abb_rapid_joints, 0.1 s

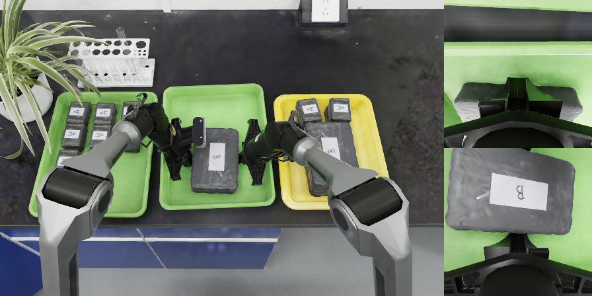R joints 27 127 -87 20 38 97, 418 -37 23, 21 33 -92, 97 6 24, 0. L joints -17 128 -90 -21 54 82, 411 110 24, 2 -31 -95, 100 6 0, 0. Camera -25 6 896, 48 1 -88, 2 -100 -1
T_ROB_R: MoveAbsJ [27.3,127.2,-86.9,20.4,37.7,97.0], vmax, fine, tool0;
T_ROB_R: g_MoveTo 0.0;
T_ROB_L: MoveAbsJ [-16.6,127.6,-90.1,-21.3,54.1,82.2], vmax, fine, tool0;
T_ROB_L: g_MoveTo 0.0;

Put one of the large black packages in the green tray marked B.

T_ROB_R: MoveAbsJ [27.1,127.1,-86.8,19.8,37.9,97.2], vmax, fine, tool0;
T_ROB_L: MoveAbsJ [-16.4,127.4,-90.1,-21.0,53.8,82.0], vmax, fine, tool0;
